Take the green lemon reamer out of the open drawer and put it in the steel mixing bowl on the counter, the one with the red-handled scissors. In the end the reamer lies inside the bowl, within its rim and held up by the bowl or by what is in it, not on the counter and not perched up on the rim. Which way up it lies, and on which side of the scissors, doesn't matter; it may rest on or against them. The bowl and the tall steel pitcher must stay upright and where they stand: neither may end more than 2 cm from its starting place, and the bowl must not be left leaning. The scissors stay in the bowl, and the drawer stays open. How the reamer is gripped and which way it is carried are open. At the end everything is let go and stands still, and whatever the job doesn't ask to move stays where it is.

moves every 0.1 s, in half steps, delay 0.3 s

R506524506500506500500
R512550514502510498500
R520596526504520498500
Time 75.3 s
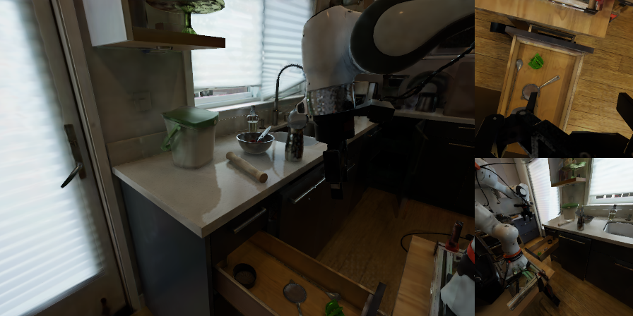C521 R557564361520597486453497412088e654470334

R528632538504528498500
R535658546506534496500
R537668546506538496500
R536672544506538496500
R532672542506538496500
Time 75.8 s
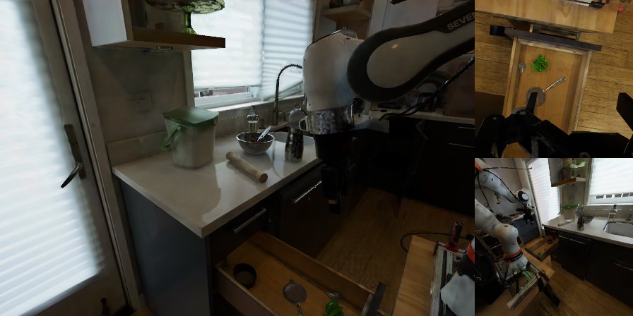C521 R560580365520597485444499417088e650470336

R530672538506538494500
R526674536506538494500
R522676534506538494495
R520680532506538492495
R516678526506536492500
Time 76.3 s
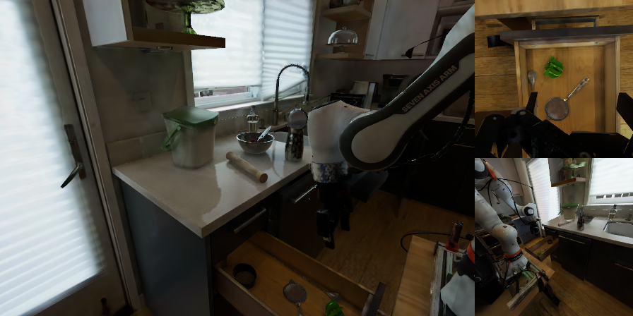C521 R568615373518597484425503434087e633470347

R510674520504534492500
R504644514502528494500
R496614512502522496500
R488570510502514498500
R484536510502508498500
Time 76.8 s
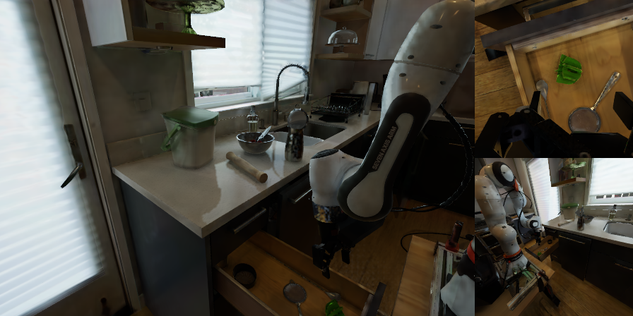C521 R573644376518597484413508451082e612477364

R484514508
R484502508
R488498508
R492498508
R496500506
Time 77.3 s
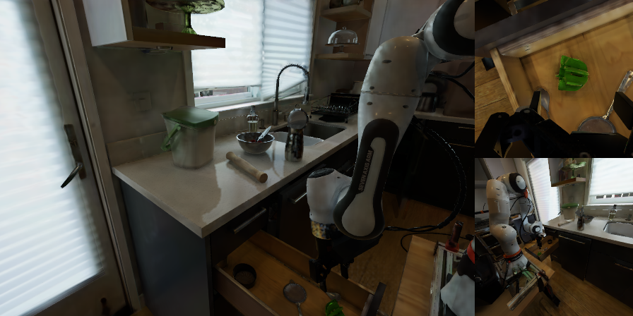C521 R571651376518597483411508454082e603483372

R498500504
hold
hold
hold
hold
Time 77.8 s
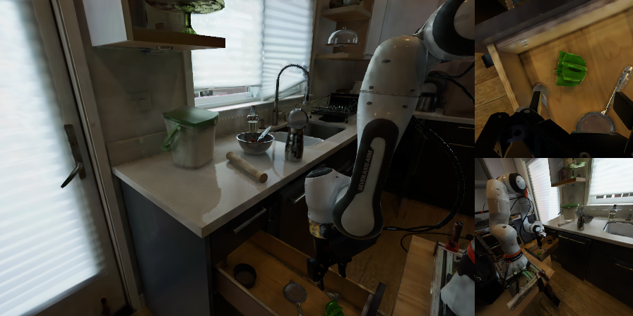C521 R571651377518597484411509455082e602483372

R506524494500504500500
R508550488502508498500
R514588482502510498500
R516618478502512500500
R516624478502510500500
R516620482500506500500
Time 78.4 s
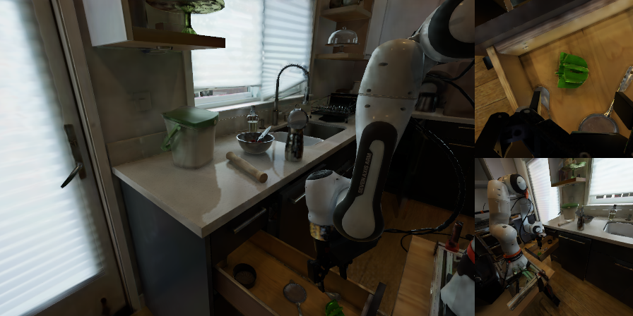C521 R572654376519597484410510458082e598487374

R510598488
R504576494
R498550498
R494528502
R492514502502502504460
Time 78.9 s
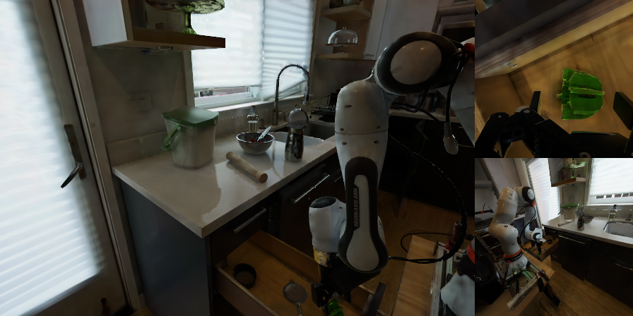C521 R576673372520597483409512461082e585501379

R494506502502500504460
R494502502502500504460
R496502500502500504460
R496500500502500504460
R498500500502500504460
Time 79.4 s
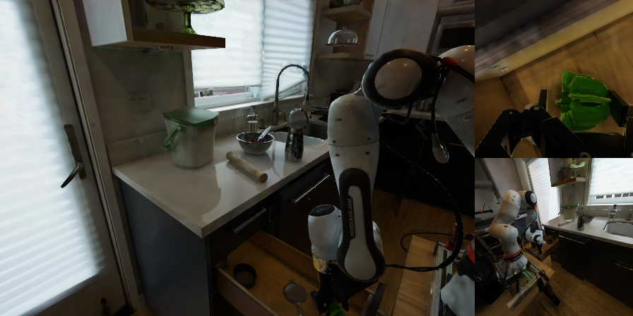C521 R576677372519597483409512461056e582506381

R498502500502500504460
R498502500502502502460
hold
hold
hold
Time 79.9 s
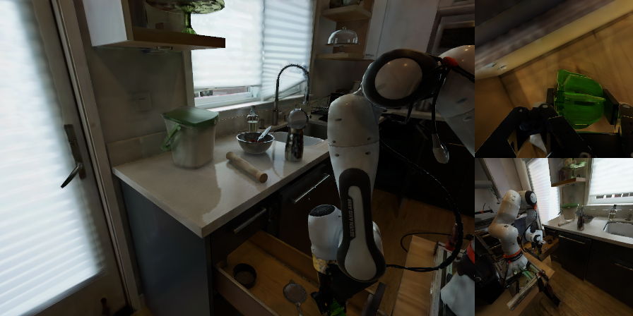C521 R575677372519597484409511461055e582506380

hold
hold
hold
hold
R500480502498500498490
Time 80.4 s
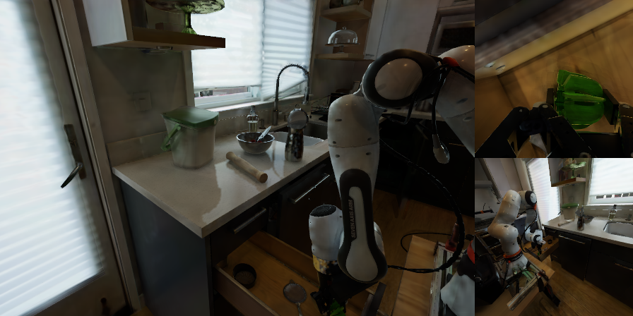C521 R575677372518597484408511461055e582505380

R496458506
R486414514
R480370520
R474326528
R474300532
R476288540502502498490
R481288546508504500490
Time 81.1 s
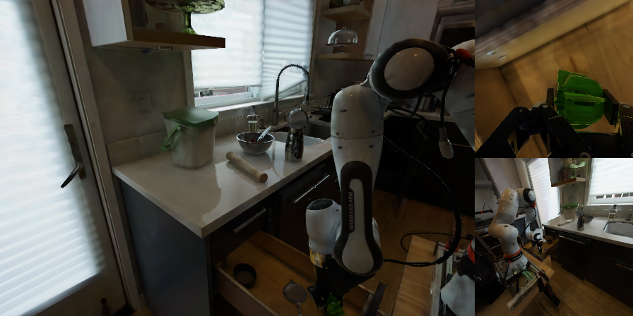C521 R570665376518597484408511462055e591495375

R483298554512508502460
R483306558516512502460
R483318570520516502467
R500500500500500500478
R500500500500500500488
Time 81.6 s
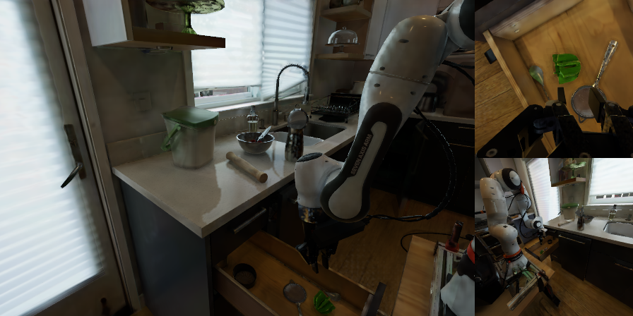C521 R561635385516598489407511466022e609478365

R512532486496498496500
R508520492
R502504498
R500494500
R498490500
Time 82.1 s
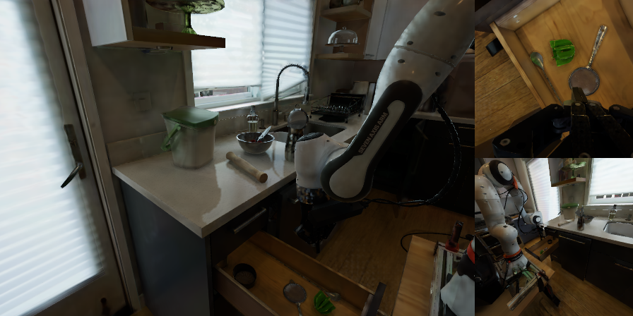C521 R559630387514599491405511469000e617473360

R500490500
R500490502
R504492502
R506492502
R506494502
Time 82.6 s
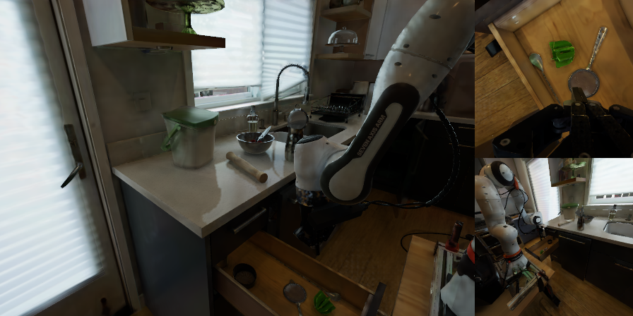C521 R559630387514599491406511469000e616474361

R506496502
hold
hold
hold
hold
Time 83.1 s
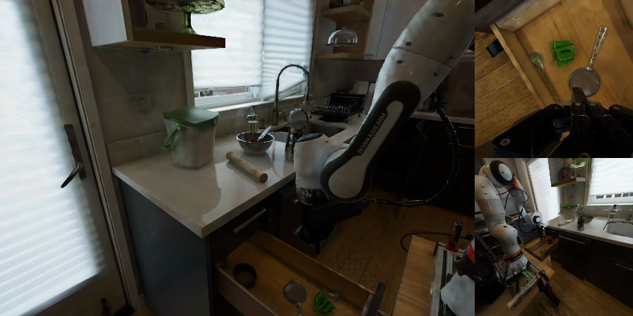C521 R559629387514599491405511469000e617473361

R508514494502522498514
R516528490504548498513
R524542484508570496524
R528554482510582496515
R526562482512588498528
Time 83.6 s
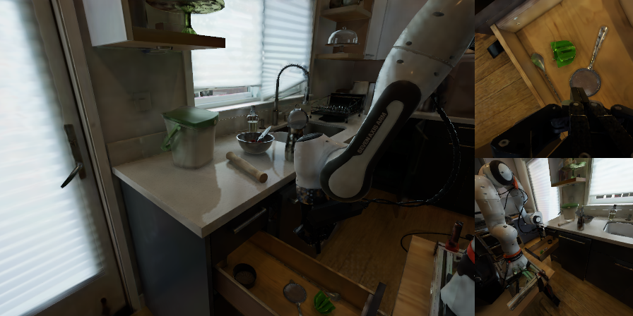C521 R560629387515598490403513481013e616474361

R524564482512590498519
R522566484512592498525
R520566484512592496515
R516568486514592496528
R514568488514592496519
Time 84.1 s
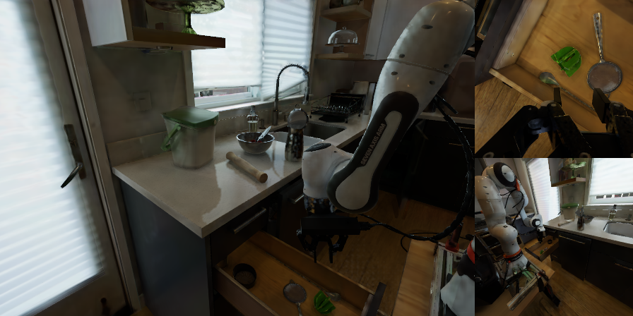C521 R565638384512599489407515533047e612476363

R510566492514586496522
R508564496512580496512
R506548500510554498511
R504532504508532498500
R500520506506518500500
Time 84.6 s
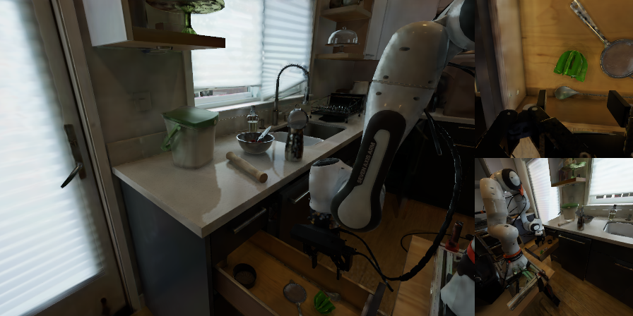C521 R567647381510599489437515576081e605480366

R496512508506512500500
R494510508506508502500
R496510506506506502500
R498510504504504500500
R500510502
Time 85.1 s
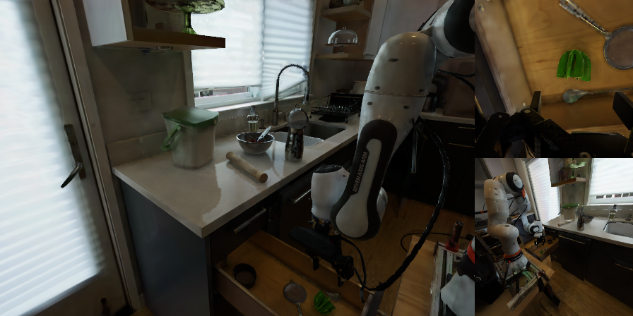C521 R568649381509599489444514581082e601482366

R500506502
hold
hold
hold
hold
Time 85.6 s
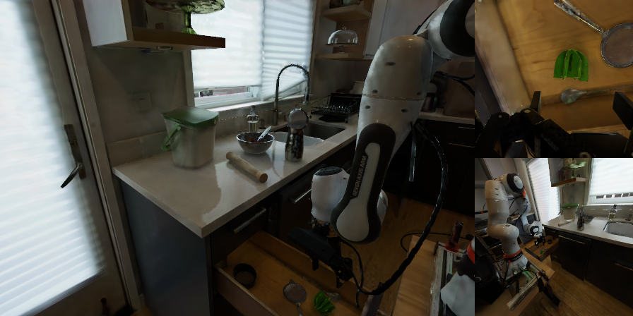C521 R568651382509599491445513583082e600483366

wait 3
R502526492500504500500
R504552486500508500500
R506590482500510500500
R508622480500512498500
R508628486500510498500
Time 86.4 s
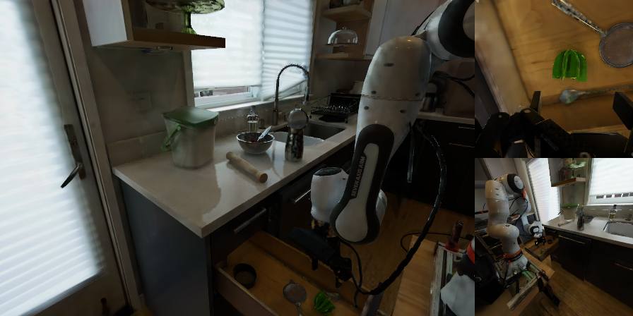C521 R568654381509599492447512584082e595487368

R506622490498508500500
R502600492
R498580494
R494552496
R492530496
